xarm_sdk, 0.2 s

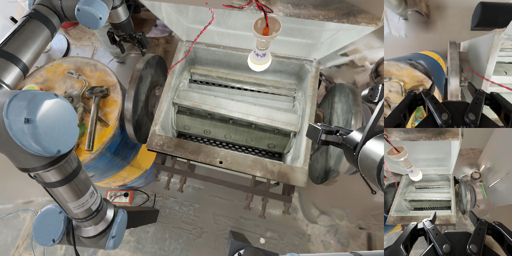R 373 -369 422, 51 -1 -86, -2 -100 0, 88. L 653 290 154, -16 -2 -99, 1 -100 2, 87. Camera 173 -168 891, 29 19 -94, 25 -96 -12
right.set_servo_cartesian([372.9, -368.9, 422.3, 180.0, -30.5, -0.8])
right.set_gripper_position(850)
left.set_servo_cartesian([653.2, 289.7, 154.4, 178.7, 9.3, 0.3])
left.set_gripper_position(844)

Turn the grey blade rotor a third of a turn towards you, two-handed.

left.set_servo_cartesian([663.8, 273.0, 127.2, 180.0, 11.3, -0.1])
